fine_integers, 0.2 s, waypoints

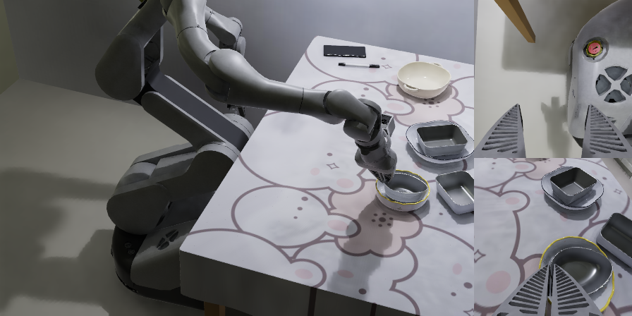R 610 -269 51, 20 46 -86, 96 -27 8, 5. L 22 343 -298, 5 0 -100, 0 -100 0, 119. Base. Camera 649 -1871 1330, -22 76 -61, 96 27 0
60971,-26859,5079,-22191,-17274,-6724,452,2182,34296,-29841,-31368,46,-792,11924,0,0,0

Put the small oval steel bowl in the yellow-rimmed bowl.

60987,-26874,5080,-22195,-17274,-6744,1714,2175,34294,-29840,-31366,45,-785,11924,0,0,2
